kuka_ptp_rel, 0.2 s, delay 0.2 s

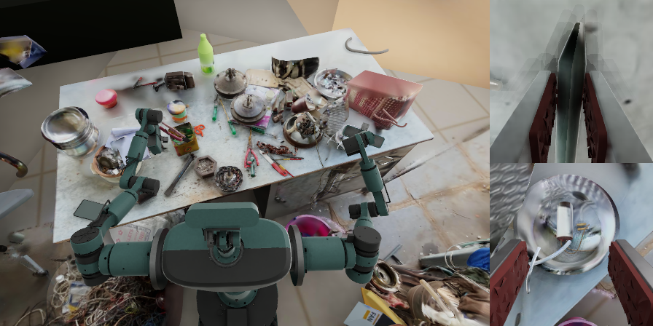R joints 145 -64 65 93 16 -105 -137, 541 -572 186, 57 -28 -77, -45 -90 -1, 39. L joints -142 -98 99 -49 -4 100 69, 598 367 25, 2 -4 -100, -99 -15 -1, 12. Camera -138 -47 1189, 48 -1 -88, -2 -100 0

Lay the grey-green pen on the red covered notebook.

R: GRIP(38.1)
L: PTP_REL {A1 -0.89, A2 1.86, A3 -2.05, A4 -0.63, A5 -4.67, A6 -0.26, A7 7.20}
L: GRIP(0.0)
